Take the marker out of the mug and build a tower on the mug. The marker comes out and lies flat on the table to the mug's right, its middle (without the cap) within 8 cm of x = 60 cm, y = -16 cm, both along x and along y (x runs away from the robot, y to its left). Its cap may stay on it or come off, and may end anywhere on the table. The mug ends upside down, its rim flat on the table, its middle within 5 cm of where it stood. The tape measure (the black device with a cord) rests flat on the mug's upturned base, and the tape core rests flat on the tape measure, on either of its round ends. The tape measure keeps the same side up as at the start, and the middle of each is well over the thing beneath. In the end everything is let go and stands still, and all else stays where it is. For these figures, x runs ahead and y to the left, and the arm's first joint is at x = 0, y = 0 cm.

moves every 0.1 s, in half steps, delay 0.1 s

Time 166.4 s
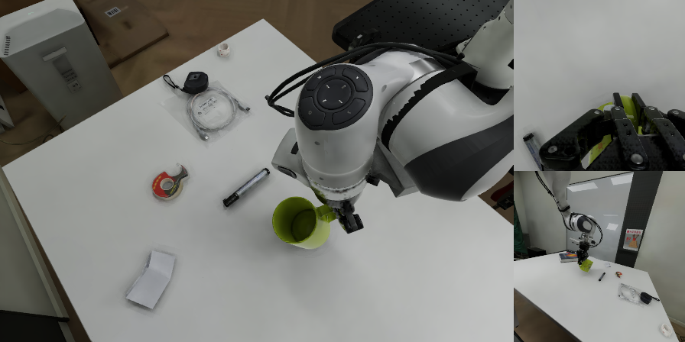C563 R535644309524597504528497404018e599508359

R483470479512540456490
R481470478509540455490
R482470477509540455490
R482470477507540454490
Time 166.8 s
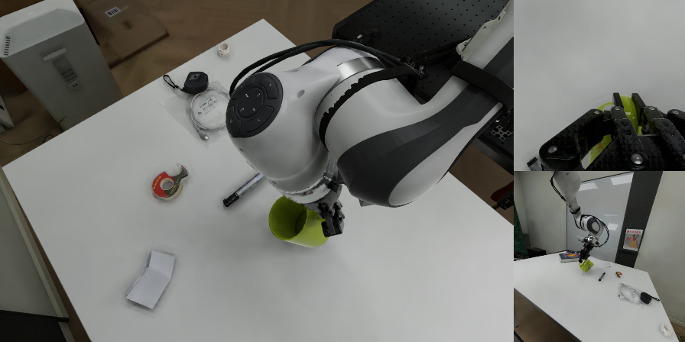C563 R534641307546589500507496400018e590517358

R481470478505540455490
R480472481502540454490
R480472483501538453490
R480472486499538452490
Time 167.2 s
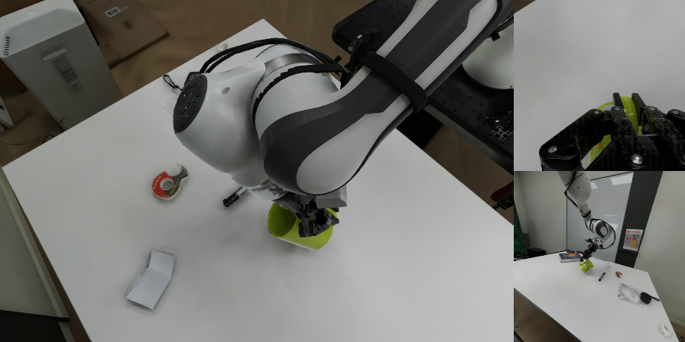C563 R532640305561579490489495401018e582525359

R478472486499538452490
R478474491495538453490
R479476493494536452490
R480476496491536453490
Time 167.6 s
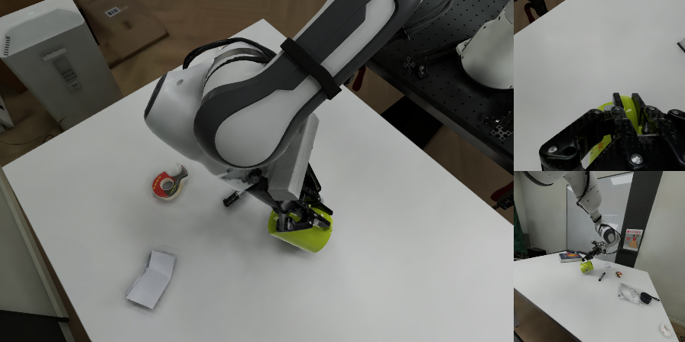C563 R528639303573562471467495406018e572536365

R481478498490534452490
R484484499490532456490
R487488502490528461490
R489490501491524464490
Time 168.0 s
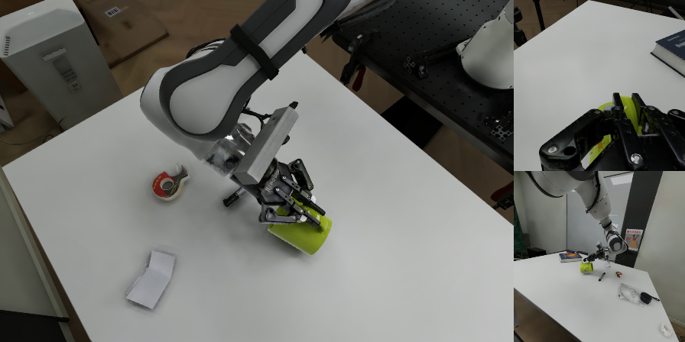C563 R525639303576546455452494413018e566543370

R494492501492522466490
R494494501490520467490
R498494501493516472490
R501494502498508479490
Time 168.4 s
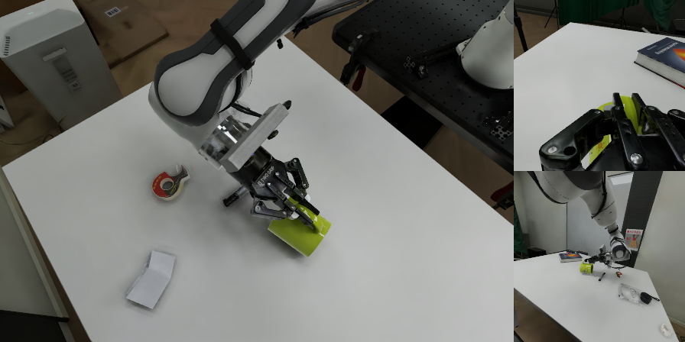C563 R523640304574531441439494421018e562549375

R504492500502502486490
R508490498505498488490
R508490498506498490490
R508490498506498490490
